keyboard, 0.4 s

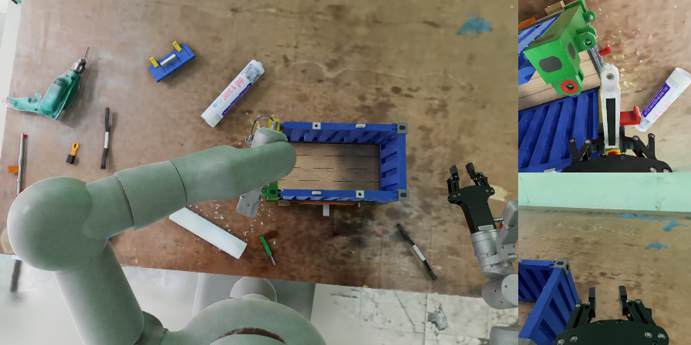R 441 892 107, -14 27 95, 99 2 14, 29. L 27 952 179, 7 96 26, -95 -2 30, 16. Camera 1150, 0 99 12, 100 0 0

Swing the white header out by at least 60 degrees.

L> a5 w2 e14 x16
